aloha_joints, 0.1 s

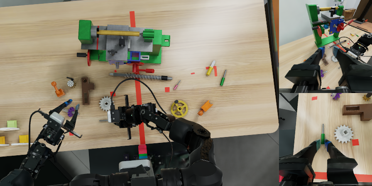R joints 29 7 -74 53 16 34 -13, 200 99 20, -6 67 -74, 100 0 -8, 10. L joints 19 -86 37 99 -56 -10 -40, 262 216 223, 77 -58 -27, -60 -80 0, 24. Camera 175 0 1470, 8 -1 -100, -9 -100 0
[0.329, -1.501, 0.648, 1.732, -0.986, -0.176, -0.696, 0.25, 0.499, 0.126, -1.283, 0.918, 0.272, 0.601, -0.224, 0.11]

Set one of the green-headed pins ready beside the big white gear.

[0.329, -1.501, 0.648, 1.732, -0.986, -0.176, -0.696, 0.25, 0.501, 0.123, -1.285, 0.911, 0.268, 0.599, -0.213, 0.00]
